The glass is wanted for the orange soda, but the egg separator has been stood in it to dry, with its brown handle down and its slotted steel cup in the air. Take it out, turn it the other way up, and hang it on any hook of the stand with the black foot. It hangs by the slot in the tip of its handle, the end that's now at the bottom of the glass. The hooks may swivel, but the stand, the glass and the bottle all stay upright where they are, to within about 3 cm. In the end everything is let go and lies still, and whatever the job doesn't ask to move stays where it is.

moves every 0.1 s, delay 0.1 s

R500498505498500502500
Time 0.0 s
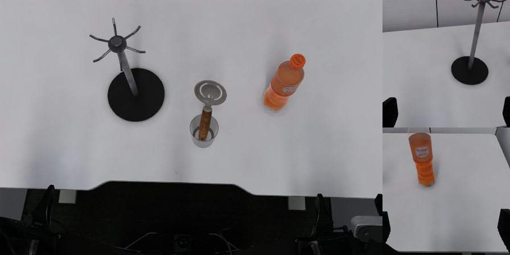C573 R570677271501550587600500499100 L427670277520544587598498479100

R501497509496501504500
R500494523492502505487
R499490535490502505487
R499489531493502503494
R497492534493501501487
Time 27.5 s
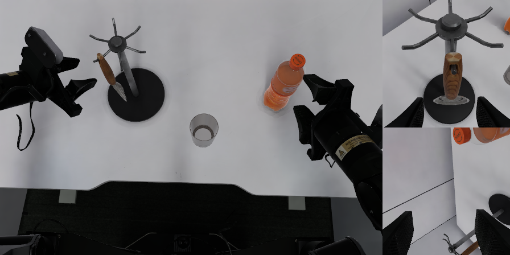C573 R547654312473552581489582444056 L448678332560564548564498423049

L500497497
L501497497
L501497498
L501499499
hold
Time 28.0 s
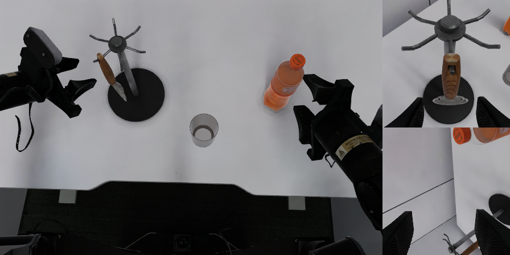C573 R547654312473552581489582444056 L448677331560564548564498423049

hold
hold
hold
hold
hold
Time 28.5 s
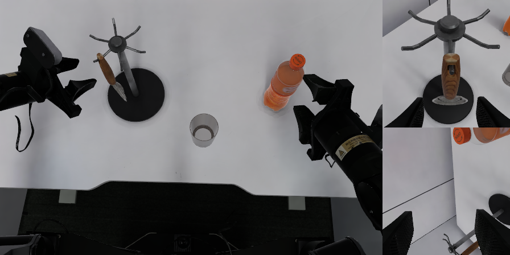C573 R547654312473552581489582444056 L448677331560564548564498423049

hold
hold
hold
hold
hold
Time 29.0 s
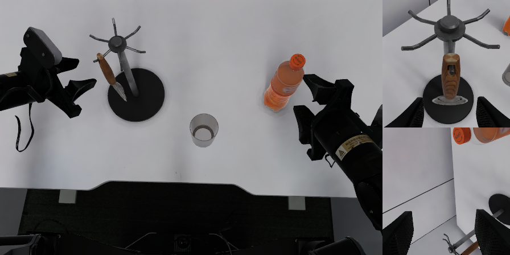C573 R547654312473552581489582444056 L448677331560564548564498423049

hold
hold
hold
hold
hold
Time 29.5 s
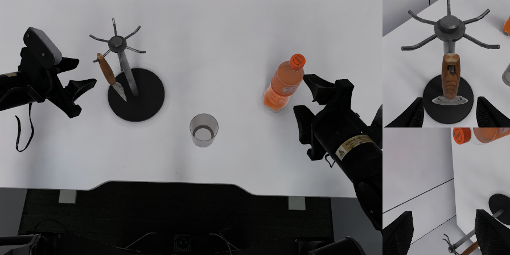C573 R547654312473552581489582444056 L448677331560564548564498423049

done
